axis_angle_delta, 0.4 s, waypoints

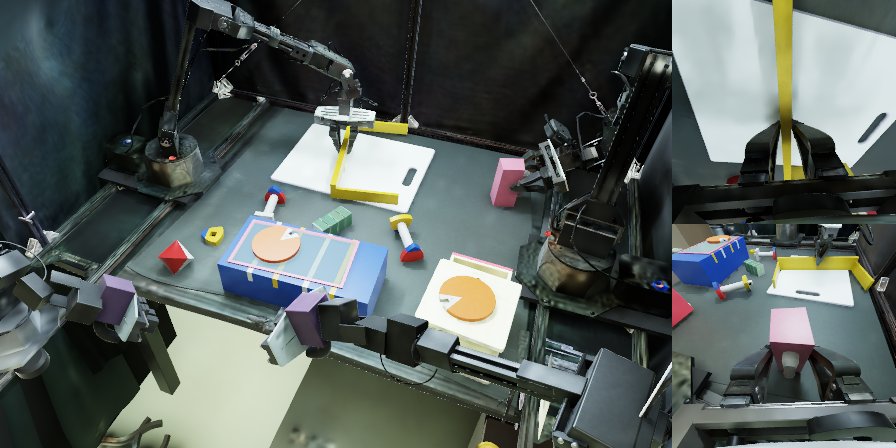R 217 -319 65, -28 86 -43, 95 30 -1, 44. L 229 106 34, 0 -1 -100, 20 -98 1, 14. Camera -799 -279 800, 68 27 -68, 37 -93 0

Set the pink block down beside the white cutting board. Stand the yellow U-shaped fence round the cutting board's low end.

right position: 0.1 0.3 2.6; rotation: -0.64 0.50 -0.57 2.6; gripper: 0.0
left position: 0.0 1.3 2.2; rotation: -0.07 0.10 -0.99 1.1; gripper: 0.0
